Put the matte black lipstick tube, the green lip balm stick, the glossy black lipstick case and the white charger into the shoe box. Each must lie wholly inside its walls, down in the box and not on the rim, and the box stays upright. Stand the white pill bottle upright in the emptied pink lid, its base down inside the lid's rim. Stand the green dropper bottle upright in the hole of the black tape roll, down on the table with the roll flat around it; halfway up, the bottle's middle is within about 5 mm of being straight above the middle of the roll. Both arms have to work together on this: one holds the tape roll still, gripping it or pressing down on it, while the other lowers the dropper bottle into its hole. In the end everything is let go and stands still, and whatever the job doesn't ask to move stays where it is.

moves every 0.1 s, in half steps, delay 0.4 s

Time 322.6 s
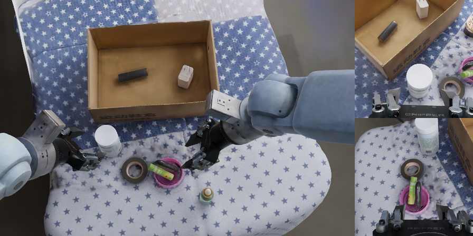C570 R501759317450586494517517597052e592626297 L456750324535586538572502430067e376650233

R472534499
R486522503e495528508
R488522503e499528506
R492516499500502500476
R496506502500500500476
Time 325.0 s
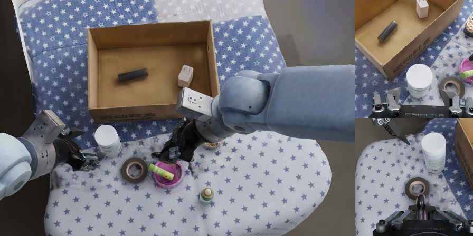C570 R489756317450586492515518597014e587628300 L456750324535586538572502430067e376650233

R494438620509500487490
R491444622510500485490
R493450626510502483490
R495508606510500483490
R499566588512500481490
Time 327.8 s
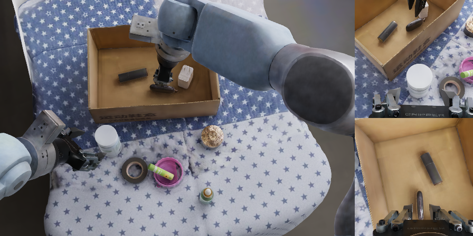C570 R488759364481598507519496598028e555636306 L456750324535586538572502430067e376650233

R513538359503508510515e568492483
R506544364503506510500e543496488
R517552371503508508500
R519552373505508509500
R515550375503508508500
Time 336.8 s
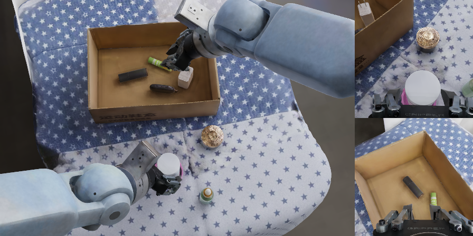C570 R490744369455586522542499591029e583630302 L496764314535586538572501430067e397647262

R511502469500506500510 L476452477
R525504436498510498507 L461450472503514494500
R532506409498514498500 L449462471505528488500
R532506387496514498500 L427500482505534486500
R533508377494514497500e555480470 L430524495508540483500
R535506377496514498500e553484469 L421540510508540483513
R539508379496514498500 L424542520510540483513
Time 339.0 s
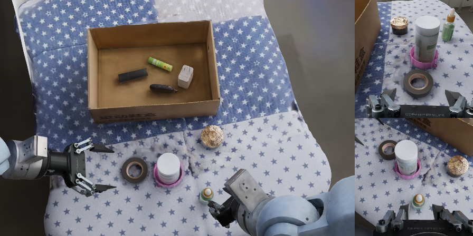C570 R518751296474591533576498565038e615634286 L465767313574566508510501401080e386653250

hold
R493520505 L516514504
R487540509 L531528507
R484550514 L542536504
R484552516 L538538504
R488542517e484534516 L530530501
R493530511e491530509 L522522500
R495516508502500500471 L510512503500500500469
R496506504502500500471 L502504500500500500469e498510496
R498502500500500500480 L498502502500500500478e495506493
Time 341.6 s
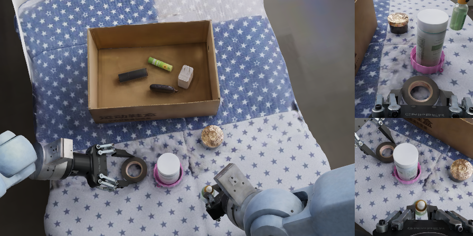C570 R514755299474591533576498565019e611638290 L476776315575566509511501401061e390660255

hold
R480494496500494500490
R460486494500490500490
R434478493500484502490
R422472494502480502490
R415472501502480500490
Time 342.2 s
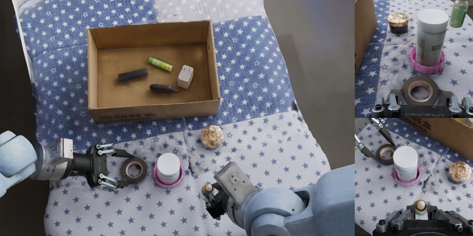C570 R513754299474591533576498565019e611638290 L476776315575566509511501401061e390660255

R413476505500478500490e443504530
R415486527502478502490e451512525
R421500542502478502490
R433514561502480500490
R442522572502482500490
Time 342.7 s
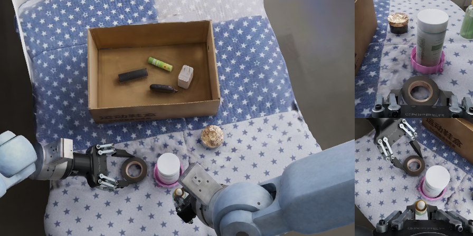C570 R496749297469591528564498577019e598636297 L476776315575566509511501401061e390660255

R452530572502482500490
R457532566500482500490
R475536546500492498490e453492511
R489538533e455490509
R497522514
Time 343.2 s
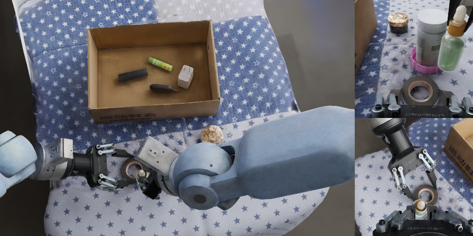C570 R478751307463590521547499588019e586638302 L476776315575566509511501401061e390660255

R501506510
hold
hold
hold
R498504500
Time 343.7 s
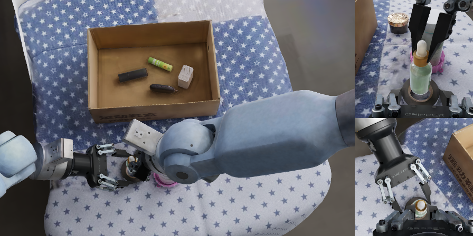C570 R473758315462591519542498591019e578638304 L476776315575566509511501401061e390660255

R494506495
R496508496
R500510498e482484500
R502512502e480480500
R502510502
R502510502
R500510500
R500508500
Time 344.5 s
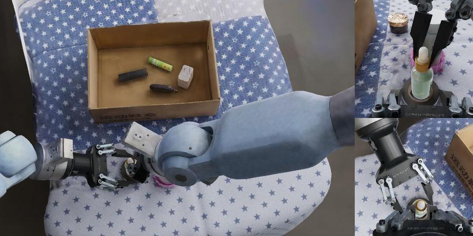C570 R472760314462590519542498591019e576637305 L476776315575566509511501401061e390660255

hold
hold
hold
R500504500
R500506500
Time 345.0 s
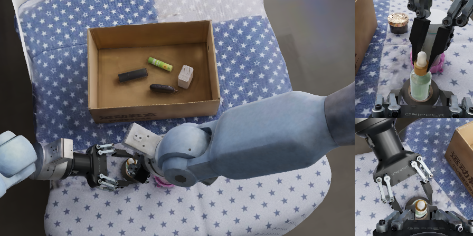C570 R472762315462591519542498591019e574637305 L476776315575566509511501401061e390660255

R500508498
R500508498
R500506500500500500519
R500502502500500500519
R500500500500500500515
R502502500500500500505e494492499
R502502500e494492499
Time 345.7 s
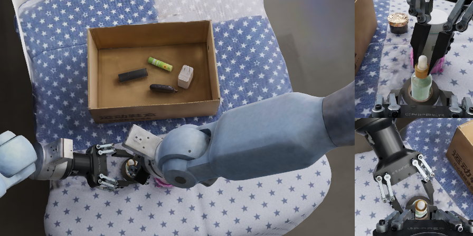C570 R472763315462591519542498591022e573638305 L476776315575566509511501401061e390660255

R502500500
hold
hold
R506482497 L500500500500500500519
R513464493 L500500500500500500519
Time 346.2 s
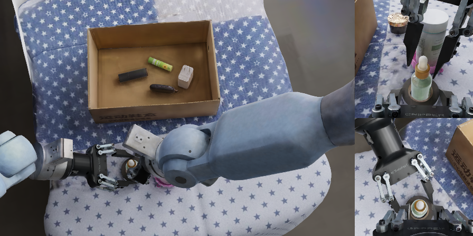C570 R472764315462591519542498591037e573637305 L476776315575566509511501401061e390660255

R521436492 L500500500500500500515
R525416489
R521408490 L480476500
R517412490 L458456498
R511436493 L439422502
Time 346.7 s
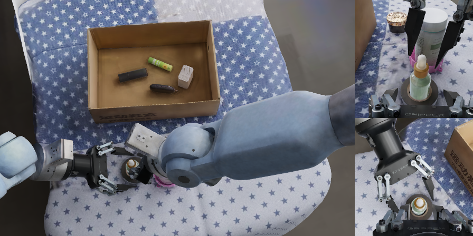C570 R474759314462591519542498591037e576633304 L476777314575566509510501401076e390660255

R507456495e504450478 L438400498
R505480494e489456485 L455410503
R504494500 L474434503e474480457
R504502498 L492468497e485498474
Re494490497 L500486504
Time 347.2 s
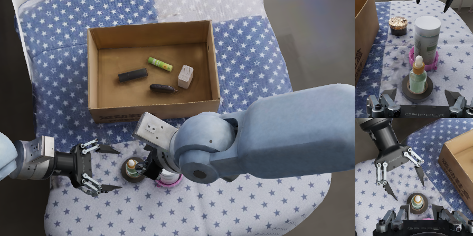C570 R479739312462591519542498591037e585621298 L467766313575566508510500401079e386654249

Re494490497 L504498498
hold
hold
hold
hold
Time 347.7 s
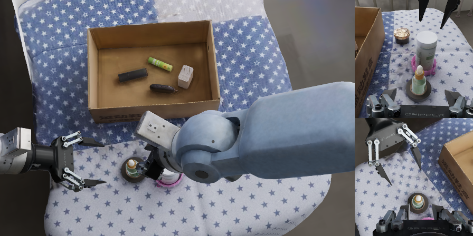C570 R479737312462590519542498591037e583616296 L462756313575566509510501401079e381649242

hold
hold
hold
hold
hold
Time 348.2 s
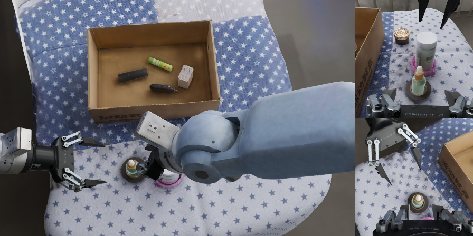C570 R480738312462591519542498591037e583615296 L462755313575566509510501401079e381649242

hold
hold
hold
hold
hold
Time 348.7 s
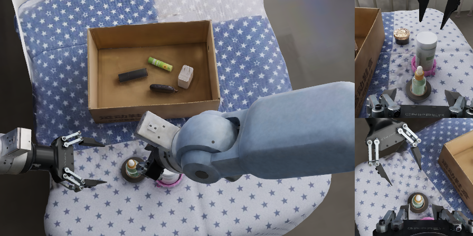C570 R480737311462591519542498591037e583615296 L462755313575566509510501401079e381649242

hold
hold
hold
hold
hold
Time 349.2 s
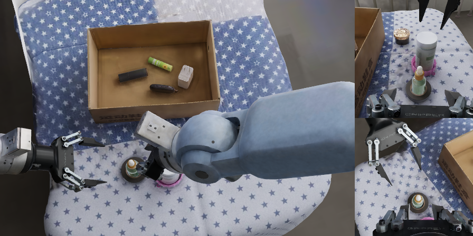C570 R480737311462591519542498591037e583615296 L462755313575566509510501401079e381649242

done
